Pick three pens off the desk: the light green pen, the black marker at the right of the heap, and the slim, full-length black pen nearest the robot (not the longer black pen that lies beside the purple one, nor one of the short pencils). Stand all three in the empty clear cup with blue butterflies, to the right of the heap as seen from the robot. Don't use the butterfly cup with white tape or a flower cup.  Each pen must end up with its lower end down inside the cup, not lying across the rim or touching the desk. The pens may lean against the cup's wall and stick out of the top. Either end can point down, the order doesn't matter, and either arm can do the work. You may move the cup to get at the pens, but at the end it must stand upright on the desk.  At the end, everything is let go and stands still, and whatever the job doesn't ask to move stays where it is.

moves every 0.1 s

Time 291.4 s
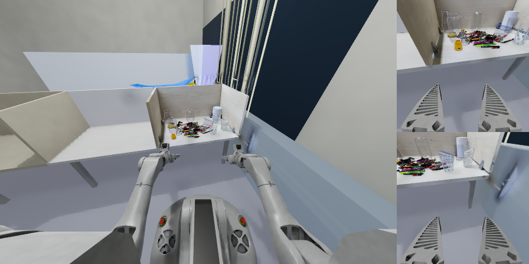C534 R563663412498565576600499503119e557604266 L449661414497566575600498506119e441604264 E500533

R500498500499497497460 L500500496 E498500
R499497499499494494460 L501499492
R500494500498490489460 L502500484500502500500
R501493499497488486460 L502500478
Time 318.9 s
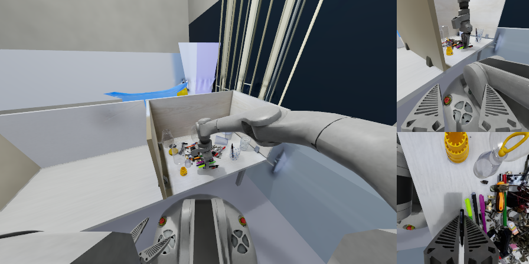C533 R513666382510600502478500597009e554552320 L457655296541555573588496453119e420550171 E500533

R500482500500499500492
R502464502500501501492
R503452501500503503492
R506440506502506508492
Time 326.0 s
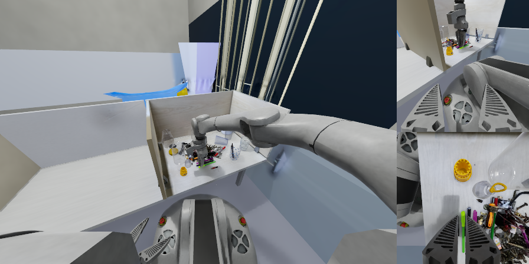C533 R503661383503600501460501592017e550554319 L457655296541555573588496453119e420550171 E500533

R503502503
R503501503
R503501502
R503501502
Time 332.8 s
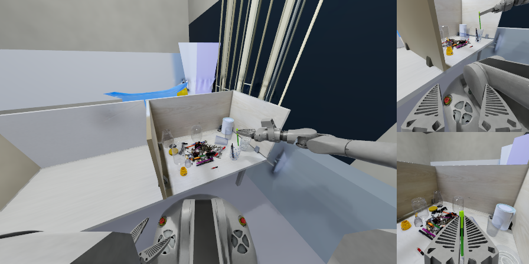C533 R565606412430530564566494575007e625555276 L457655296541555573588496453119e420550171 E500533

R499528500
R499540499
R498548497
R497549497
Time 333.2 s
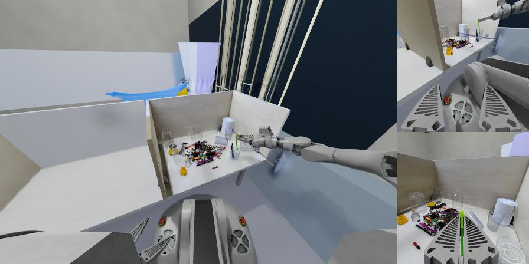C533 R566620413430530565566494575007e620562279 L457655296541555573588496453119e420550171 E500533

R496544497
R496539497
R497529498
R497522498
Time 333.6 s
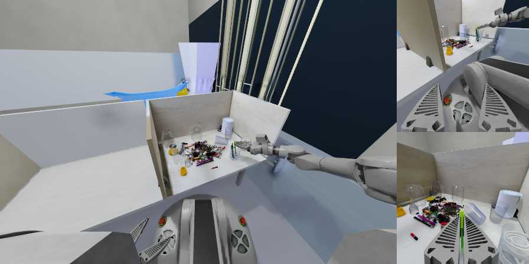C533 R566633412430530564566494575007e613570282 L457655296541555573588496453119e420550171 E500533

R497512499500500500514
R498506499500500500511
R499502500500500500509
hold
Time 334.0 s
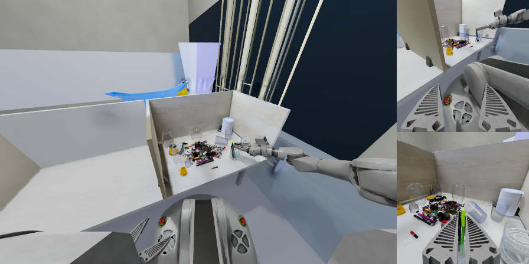C533 R565635412430530564566494575016e612572283 L457655296541555573588496453119e420550171 E500533

hold
hold
hold
R503494498
R506487495
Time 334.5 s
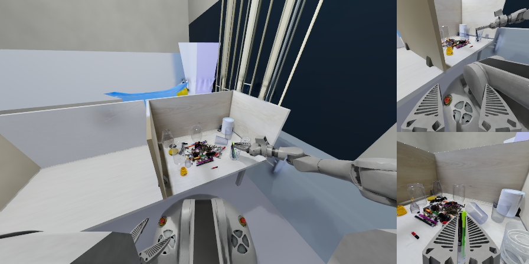C533 R564634411429530564566495575016e612572282 L457655296541555573588496453119e420550171 E500533

R511477491
R514471486
R522471473499500499534
R528474463499501499534
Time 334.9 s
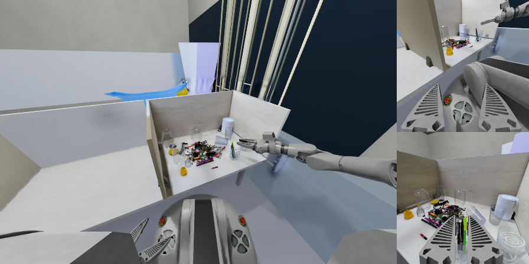C533 R569623405429529564566495575032e622562275 L457655296541555573588496453119e420550171 E500533

R525485468499501499518
R519494476
R509500487
R503503494
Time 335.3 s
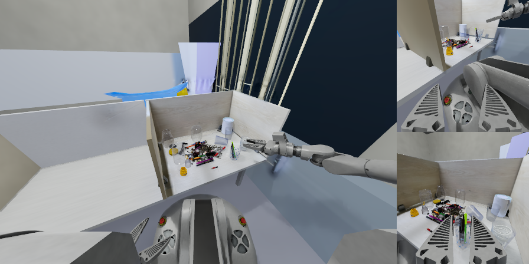C533 R576618396430530565566495575049e628556265 L457655296541555573588496453119e420550171 E500533

R500503497
R500503497
R500502498
R499502498
R499502499
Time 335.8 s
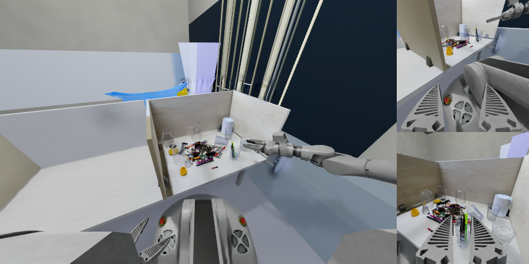C533 R576618395430530564566495575049e628556265 L457655296541555573588496453119e420550171 E500533

hold
hold
hold
hold
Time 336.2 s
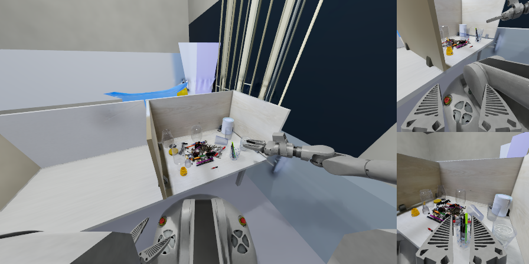C533 R576618395430530564566495575049e628556265 L457655296541555573588496453119e420550171 E500533

hold
hold
hold
hold
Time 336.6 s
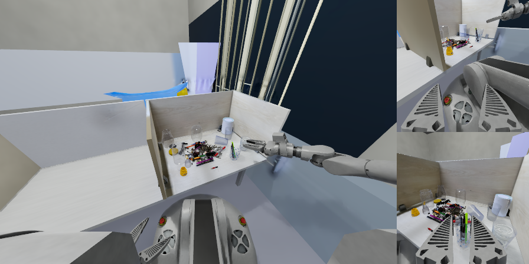C533 R576618395430530564566495575049e628556265 L457655296541555573588496453119e420550171 E500533

hold
hold
hold
hold
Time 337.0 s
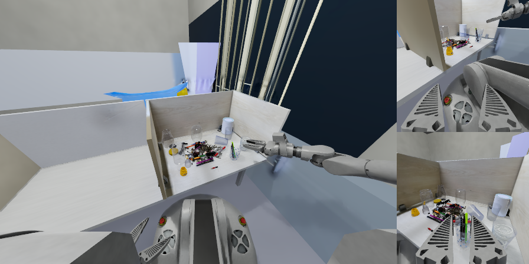C533 R576618395430530564566495575049e628556265 L457655296541555573588496453119e420550171 E500533

done
